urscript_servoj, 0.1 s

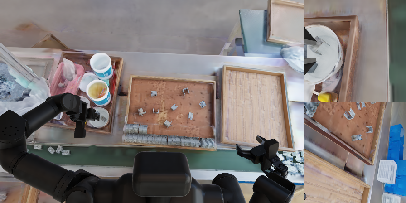R joints 35 -8 -53 -140 -6 43 69, 260 -419 215, 75 35 -56, 40 -92 -4, 107. L joints 71 112 42 -96 -51 -43 -19, 369 350 90, 10 -20 -97, -1 98 -20, 21. Camera 47 19 1227, 36 2 -93, 5 -100 0
servoj([0.6181, -0.1400, -0.9307, -2.4397, -0.1046, 0.7516, 1.1975]) # right
rq_move(0) # right
servoj([1.2400, 1.9516, 0.7301, -1.6743, -0.8817, -0.7491, -0.3336]) # left
rq_move(205) # left

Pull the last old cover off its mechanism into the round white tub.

servoj([1.2939, 1.9866, 0.7240, -1.6477, -0.8962, -0.7019, -0.3023]) # left
rq_move(212) # left
